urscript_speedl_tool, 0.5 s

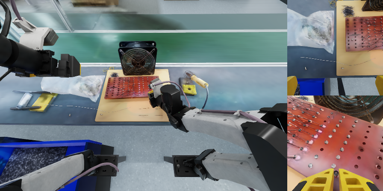R 41 479 292, -42 50 76, 87 -3 49, 5. L -272 247 234, 1 89 46, 100 -1 -1, 94. Camera 550, -1 87 50, 100 1 0

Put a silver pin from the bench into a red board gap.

speedl(in_tool([0.000, 0.001, -0.001, 0.00, 0.00, -0.01]), a=5) # right
rq_move(255) # right
speedl(in_tool([0.000, 0.000, 0.000, 0.00, 0.00, 0.00]), a=5) # left
rq_move(0) # left
